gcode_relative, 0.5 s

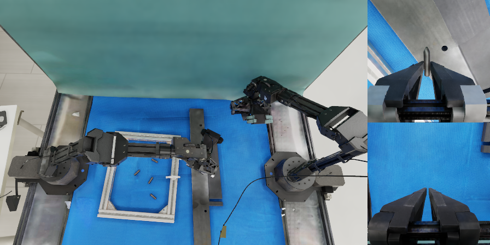R 220 -282 118, -23 -1 -97, -8 100 1, 2. L 25 -84 55, -1 1 -100, -46 -89 -1, 7. Camera -166 -27 971, 39 0 -92, 3 -100 1

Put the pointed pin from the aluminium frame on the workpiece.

T1 G91 G1 X0.0 Y0.0 Z0.0 A0.0 B0.0 C0.0 S3.9
T2 G91 G1 X-2.5 Y-4.1 Z-18.6 A0.0 B0.0 C0.0 S2.0
